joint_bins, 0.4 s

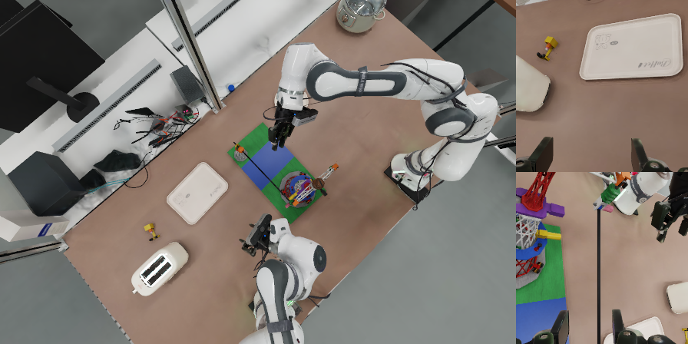R joints 11 37 30 -64 28 98 -148, 517 6 379, -41 59 -70, 13 79 59, 39. L joints -20 -35 -31 -152 29 123 -68, 346 331 298, 51 42 -75, 23 -91 -35, 67. Camera 409 205 1181, 10 -9 -99, -68 -74 0

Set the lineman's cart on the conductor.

123 130 136 128 123 129 130 119 166 174 153 168 106 123 96 203
